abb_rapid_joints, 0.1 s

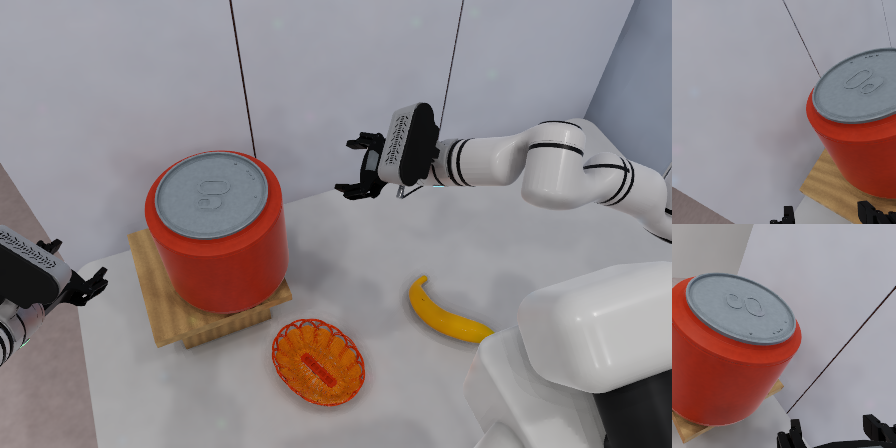R joints 60 101 -108 -99 -152 -72 185, 508 23 332, 71 41 -57, 69 -57 45, 62. L joints -17 -73 57 66 96 76 -98, 493 421 333, 75 -35 -56, -63 -62 -46, 61. Camera -48 276 998, 56 -23 -80, -39 -92 0
T_ROB_R: MoveAbsJ [59.8,101.4,-108.3,-99.5,-152.4,-72.0,185.1], vmax, fine, tool0;
T_ROB_R: g_MoveTo 61.7;
T_ROB_L: MoveAbsJ [-17.0,-73.3,56.9,65.8,95.8,76.4,-97.7], vmax, fine, tool0;
T_ROB_L: g_MoveTo 61.4;

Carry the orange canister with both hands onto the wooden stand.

T_ROB_R: MoveAbsJ [59.2,101.0,-108.1,-100.8,-152.2,-73.0,185.4], vmax, fine, tool0;
T_ROB_R: g_MoveTo 62.0;
T_ROB_L: MoveAbsJ [-16.4,-72.8,56.5,66.1,95.5,76.8,-97.7], vmax, fine, tool0;
T_ROB_L: g_MoveTo 62.0;
